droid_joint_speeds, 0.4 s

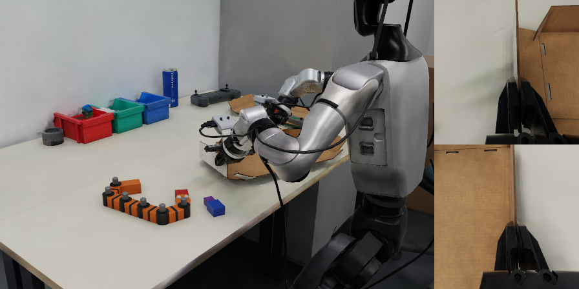R joints -54 -43 40 10 22 44 50, 345 -77 38, 22 59 -77, 92 -38 -3, 2. L joints -21 51 -13 -21 -64 56 16, 322 153 42, 68 -28 -68, -39 -92 -1, 3. Camera -319 966 478, 58 -73 -35, -78 -62 0

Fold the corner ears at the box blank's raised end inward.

[0.00, 0.00, 0.00, 0.00, 0.00, 0.00, 0.00, 1.00, -0.14, -0.23, -0.33, -0.34, 0.16, 0.36, 0.82, 1.00]
